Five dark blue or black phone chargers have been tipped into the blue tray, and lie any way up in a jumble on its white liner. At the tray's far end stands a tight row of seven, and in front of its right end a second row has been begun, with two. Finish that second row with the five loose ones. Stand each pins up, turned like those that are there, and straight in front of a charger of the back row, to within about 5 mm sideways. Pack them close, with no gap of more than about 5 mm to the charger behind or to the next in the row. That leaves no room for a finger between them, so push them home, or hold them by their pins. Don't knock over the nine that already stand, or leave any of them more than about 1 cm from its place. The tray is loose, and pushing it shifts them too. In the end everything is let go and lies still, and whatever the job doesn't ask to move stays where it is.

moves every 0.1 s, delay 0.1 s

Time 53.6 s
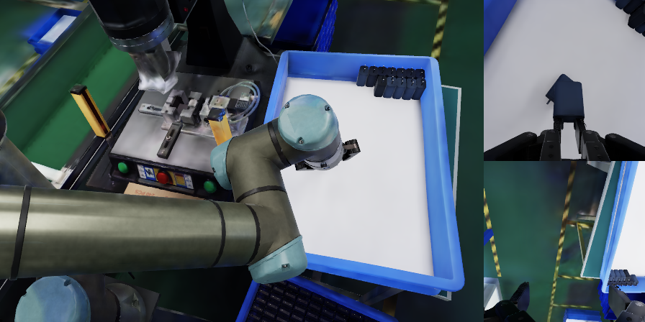C559 R626583295514587547403501526087 L529660341525592529594470514019

L506488512486486491490
L506488512486486491490
L506488512486486492490
L507488512486486492490
L507489512487486492490
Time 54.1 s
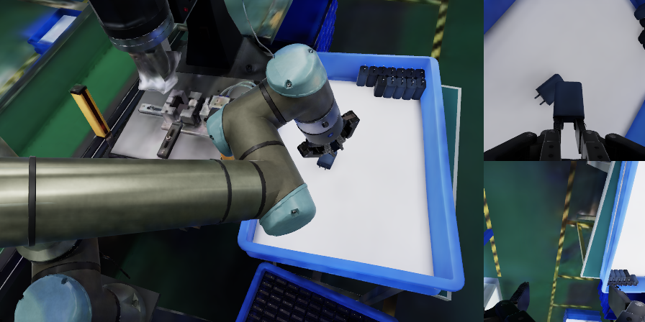C559 R626583295514587547403501526087 L532654346533593514584464541019

L507488512487486492490
L507488513486486492490
L507488513486486491490
L504493508491491494490
L502497504497496498490
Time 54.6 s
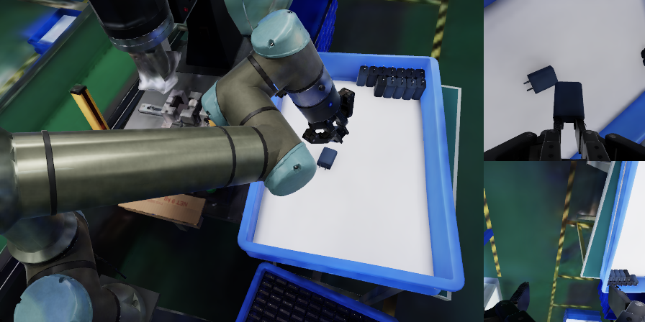C559 R626583295514587547403501526087 L535649351543590503567466566019

hold
hold
hold
hold
L505500504499499499490
L517501514495496497490
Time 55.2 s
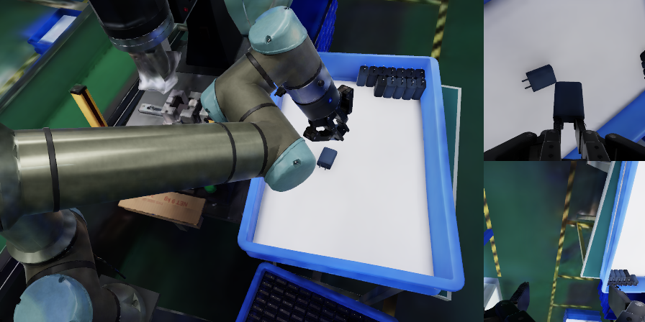C559 R626583295514587547403501526087 L536648352544590502566466567019

L533503530490491494490
L545507546485486491490
L551512560481483489490
L550518571478482488490
L545523578477483488490
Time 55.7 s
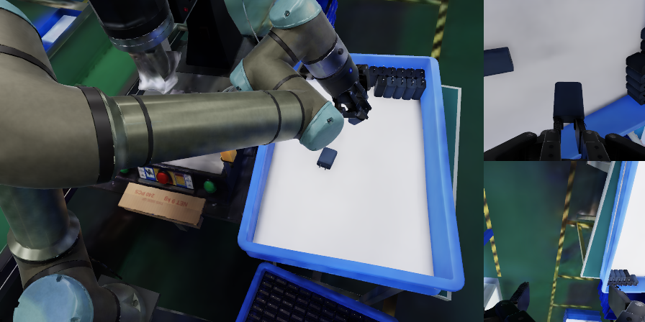C559 R626583295514587547403501526087 L553651370555583493549475584019

L534528580478484488490
L523530575480485489490
L512529566482487491490
L505524551486491493490
L500516532491494495490
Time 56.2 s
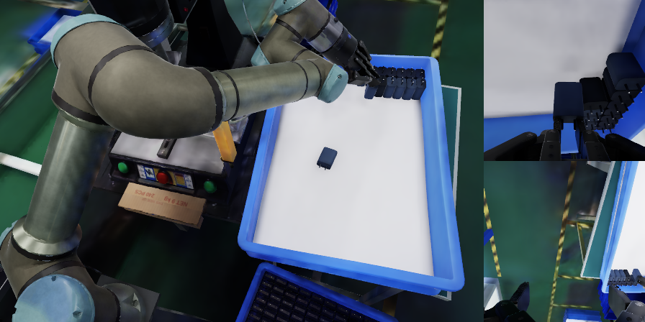C559 R626583295514587547403501526087 L567663403571568483524498597019

L499508514496497498490
L499502504
hold
L499501501
L499501501
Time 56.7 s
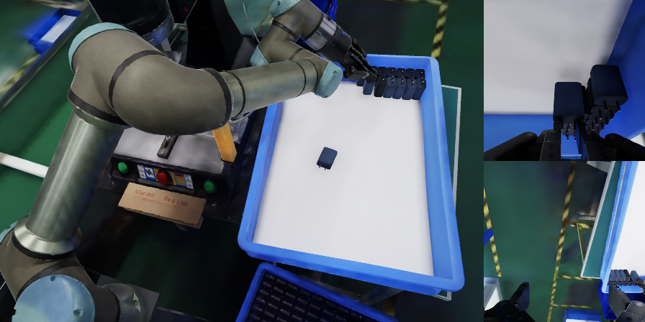C559 R626583295514587547403501526087 L567666409574565482521503598019

L499501501
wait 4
L501502501
L502503502
L503503502
L503503502
L503503501
L503503501
L503502501
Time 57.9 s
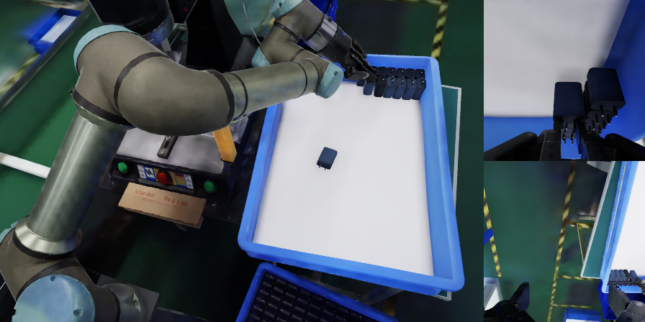C559 R626583295514587547403501526087 L568667410574565482521503598019

L503501501
L502501500500501500490
L502501500
L503502500
L503502500
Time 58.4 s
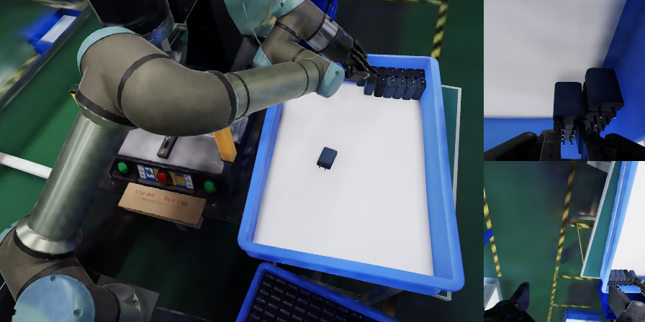C559 R626583295514587547403501526087 L568668410573565482521503598019

L502501500
L502501499
L502501499
L502502499
L502502499
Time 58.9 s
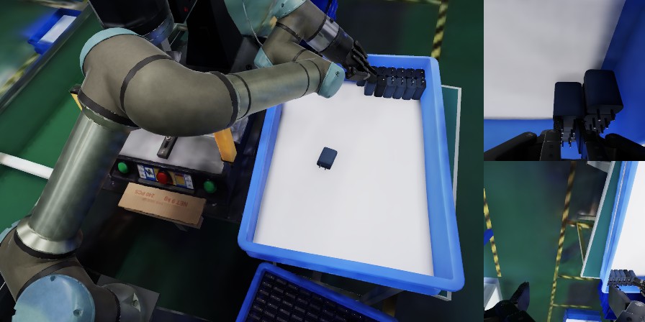C559 R626583295514587547403501526087 L569669411573565482521503598019

L502502499
L502501499
L502500499
L502499499
L502499499
L502500498
L501500499
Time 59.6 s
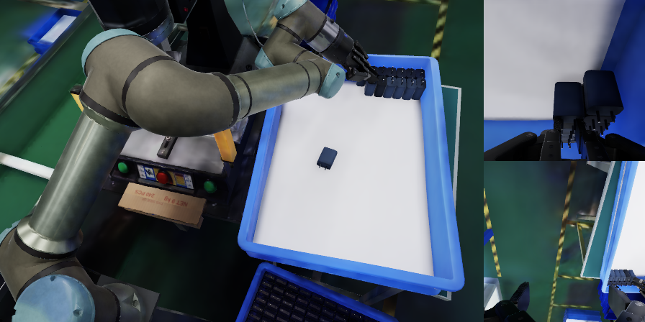C559 R626583295514587547403501526087 L569670411573565482521503598019

hold
hold
hold
L500500500500500500514
L500500500500500500510
L500500500500500500510
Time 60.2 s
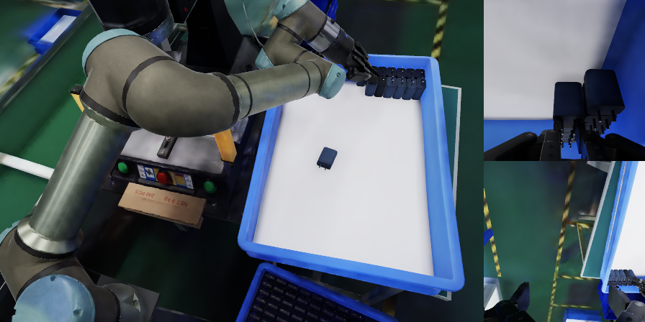C559 R626583295514587547403501526087 L569670411573565482521503598023

hold
hold
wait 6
L496486501
L492471502
L489468497505503502500
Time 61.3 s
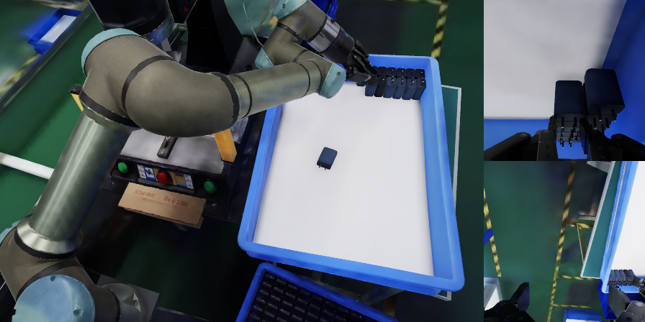C559 R626583295514587547403501526087 L569668411573565481522504598029

L490477492510506503500
L492485488514508504500
L493485487514509504500
L495489492509505503500
L498494497504502501500
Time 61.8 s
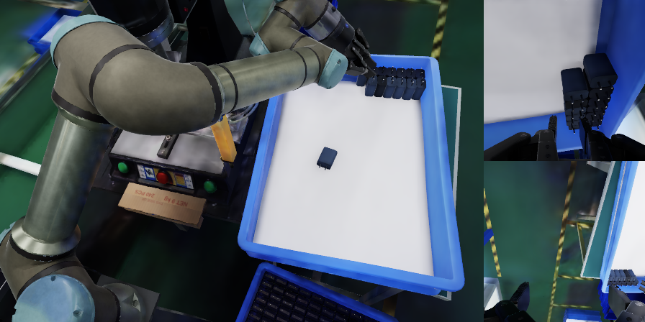C559 R626583295514587547403501526087 L565659407568572485531490594029

L500498500
L501498500
hold
L501497500
hold
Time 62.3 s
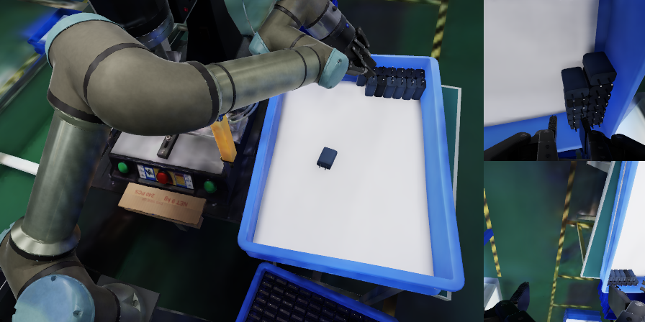C559 R626583295514587547403501526087 L564658406568572486532488594029

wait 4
L500501497501501501500
L502505488505504503500
L503510476511508505500
L503514462517513507500
L501516452522517509500
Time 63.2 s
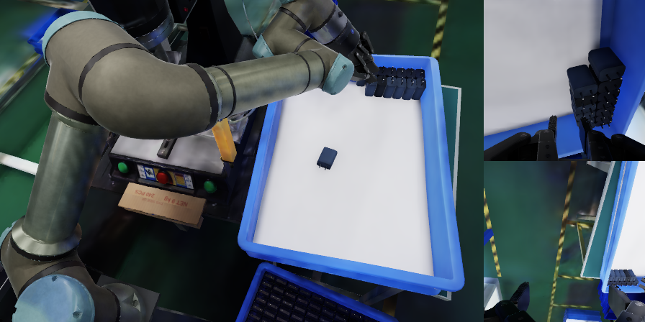C559 R626583295514587547403501526087 L565660401564576489538481590029

L497518444526521511500
L490518439530525513500
L482517436532528514500
L474514436534530515500
L467511439534531516500
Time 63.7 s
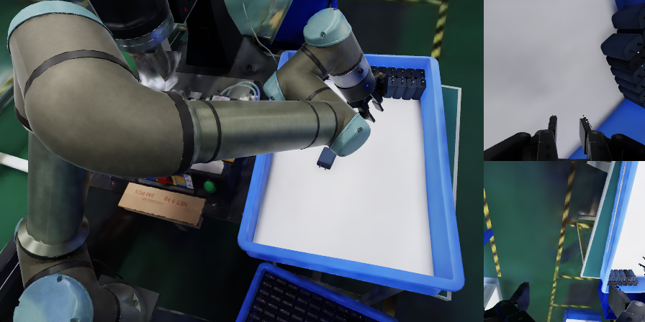C559 R626583295514587547403501526087 L561667374547588505573458555029

L460506443534532517500
L454503449533532518500
L451499457532531518500
L451496464530530517500
L453493471528527516500
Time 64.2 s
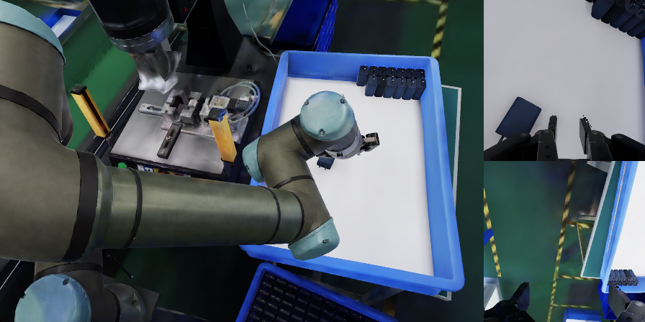C559 R626583295514587547403501526087 L542669350532588534595470490029

L458492478524523515500
L464492485520518513500
L473494490515513509500
L483497494509508505500
L493499497504504502500
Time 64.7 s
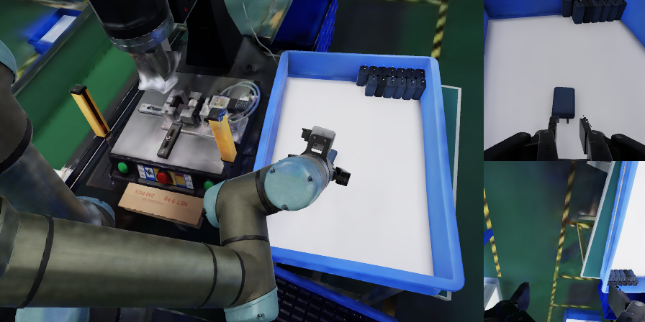C559 R626583295514587547403501526087 L525666342529580553589498455029

L498500500
hold
hold
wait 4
L500506503
L501511505
